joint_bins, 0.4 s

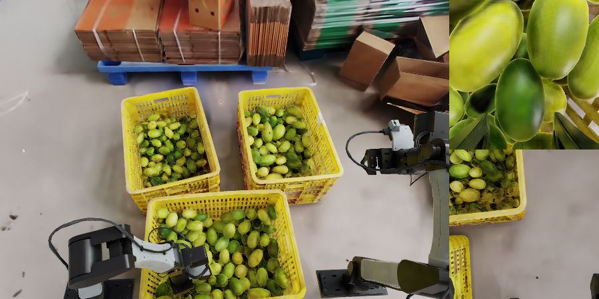R joints -12 76 97 -85 -6 -10, 270 -443 505, 45 0 -89, -2 -100 -1, 98. L joints -75 109 41 -22 17 -5, 17 146 132, -28 -6 -96, -90 -33 29, 48. Camera -94 27 1163, 54 -4 -84, -4 -100 2

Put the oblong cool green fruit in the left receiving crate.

128 128 128 128 128 128 255 126 134 127 136 127 125 123
